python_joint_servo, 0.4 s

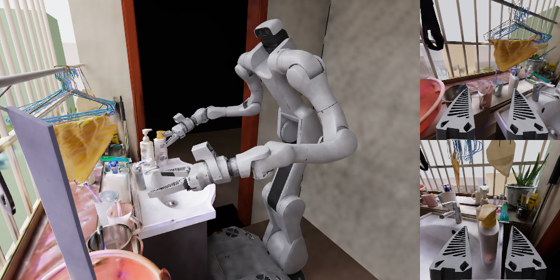R joints -87 -14 28 -117 15 -15 36, 486 -356 144, 89 27 -37, 29 -96 0, 119. L joints 76 28 -19 -121 -26 24 -28, 575 268 238, 87 -41 -28, -43 -90 0, 119. Base. Camera 633 922 620, -32 -88 -34, -94 34 0
right.servo_j([-1.517, -0.248, 0.493, -2.035, 0.258, -0.267, 0.623])
right.gripper.move(0.119)
left.servo_j([1.325, 0.481, -0.336, -2.109, -0.445, 0.424, -0.494])
left.gripper.move(0.119)
base.move(0.000, 0.000, 0.000)

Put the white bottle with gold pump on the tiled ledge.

right.servo_j([-1.516, -0.248, 0.492, -2.034, 0.257, -0.266, 0.622])
right.gripper.move(0.061)
